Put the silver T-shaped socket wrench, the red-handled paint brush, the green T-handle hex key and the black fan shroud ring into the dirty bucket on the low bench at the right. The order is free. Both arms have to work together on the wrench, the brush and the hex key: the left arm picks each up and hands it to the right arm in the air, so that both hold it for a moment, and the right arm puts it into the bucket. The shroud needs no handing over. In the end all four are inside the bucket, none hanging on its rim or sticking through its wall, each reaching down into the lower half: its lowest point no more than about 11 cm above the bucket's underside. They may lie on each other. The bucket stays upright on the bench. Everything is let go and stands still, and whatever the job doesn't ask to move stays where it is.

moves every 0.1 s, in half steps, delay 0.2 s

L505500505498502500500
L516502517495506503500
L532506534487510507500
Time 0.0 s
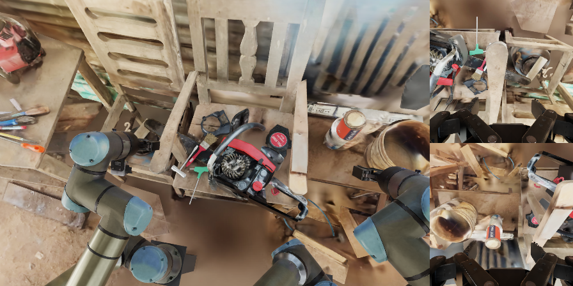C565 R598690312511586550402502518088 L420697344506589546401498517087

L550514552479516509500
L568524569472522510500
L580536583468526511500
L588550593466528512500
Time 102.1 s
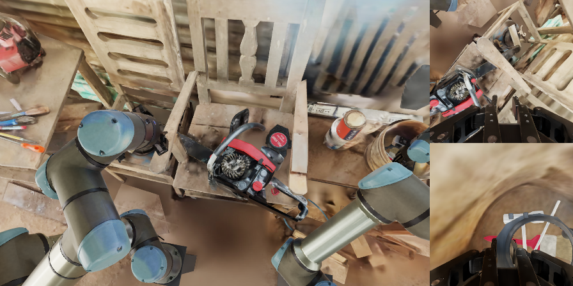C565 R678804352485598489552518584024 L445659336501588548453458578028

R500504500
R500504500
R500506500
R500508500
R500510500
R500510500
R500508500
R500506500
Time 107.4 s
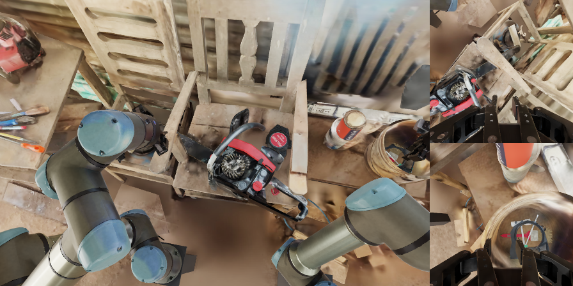C565 R670753349486599501559508580044 L445659336501588548453458578028

hold
hold
hold
hold
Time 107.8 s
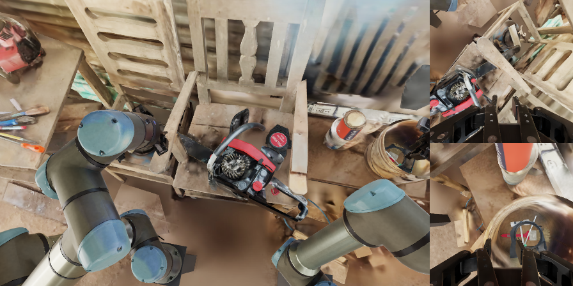C565 R670753349486599501559508580044 L445659336501588548453458578028

hold
hold
hold
hold
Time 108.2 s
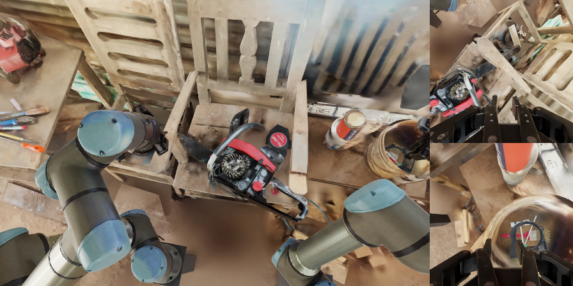C565 R670754349486599501559508580044 L445659336501588548453458578028

hold
hold
hold
hold
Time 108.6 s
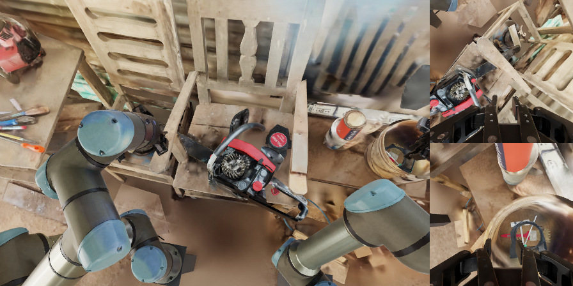C565 R670754349486599501559508580044 L445659336501588548453458578028

done
